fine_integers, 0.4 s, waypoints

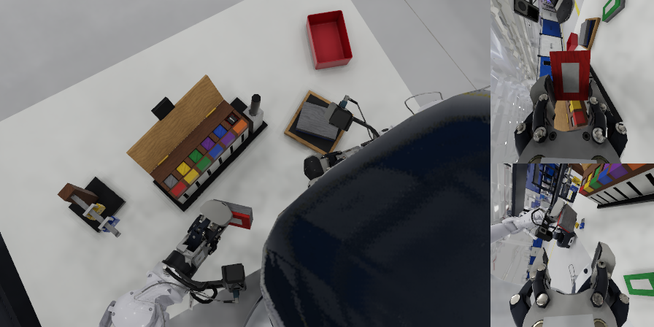R 306 -103 184, 24 95 -20, 37 -28 -89, 79. L 341 68 154, 31 -92 -24, -31 14 -94, 57. Camera 260 71 1023, 16 -10 -98, -54 -84 0
30609,-10261,18351,-17884,-1712,-4944,7910,34114,6797,15441,-6923,23334,-19120,5686

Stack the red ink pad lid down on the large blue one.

30814,-4966,18541,-16841,-166,-3395,7832,34295,7546,17350,-3876,22037,-20506,1550
